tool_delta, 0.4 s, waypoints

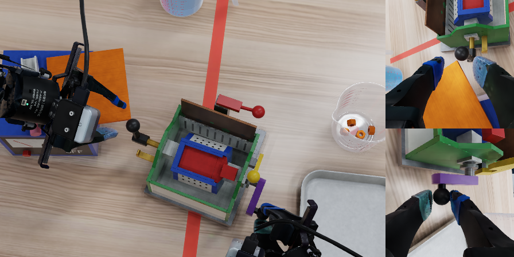R 100 861 170, -32 58 75, 27 -70 66, 19. L -102 778 284, 79 62 2, -32 43 -84, 33. Camera 913, 0 94 33, 100 0 0

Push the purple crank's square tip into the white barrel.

R503502501499502500496 L495501504499501500499
